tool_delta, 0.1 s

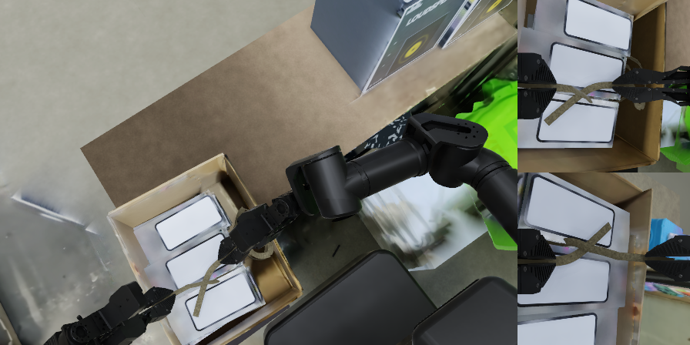R -77 999 67, -55 74 -40, -59 -1 81, 4. L -196 939 -24, 40 87 30, 59 0 -80, 5. Camera 1262, 0 97 26, 100 0 0

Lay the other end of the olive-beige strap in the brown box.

R492505459498502502496 L501500495500500500495
